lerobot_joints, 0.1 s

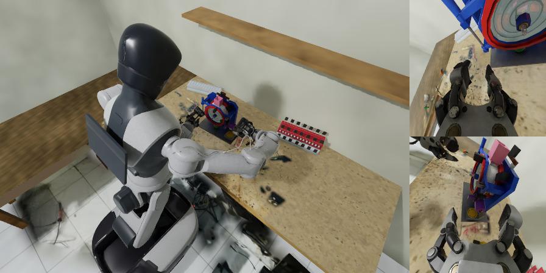R joints -11 -47 -7 -51 -79 -41 -63, 516 -161 217, 11 96 -26, 92 1 40, 100. L joints 87 -93 -46 -103 148 37 -69, 416 112 178, 85 41 -34, 18 -83 -53, 32. Camera -269 -590 1164, 47 43 -77, 67 -74 0
{"right_j1.pos": -10.9, "right_j2.pos": -47.0, "right_j3.pos": -7.4, "right_j4.pos": -50.6, "right_j5.pos": -79.5, "right_j6.pos": -41.0, "right_j7.pos": -62.7, "right_grip.pos": 83, "left_j1.pos": 87.2, "left_j2.pos": -92.8, "left_j3.pos": -46.4, "left_j4.pos": -102.7, "left_j5.pos": 147.9, "left_j6.pos": 36.8, "left_j7.pos": -68.6, "left_grip.pos": 27}

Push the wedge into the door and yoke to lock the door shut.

{"right_j1.pos": -10.9, "right_j2.pos": -47.0, "right_j3.pos": -7.4, "right_j4.pos": -50.6, "right_j5.pos": -79.5, "right_j6.pos": -41.0, "right_j7.pos": -62.7, "right_grip.pos": 83, "left_j1.pos": 90.9, "left_j2.pos": -90.9, "left_j3.pos": -50.5, "left_j4.pos": -108.1, "left_j5.pos": 144.3, "left_j6.pos": 36.3, "left_j7.pos": -67.4, "left_grip.pos": 27}
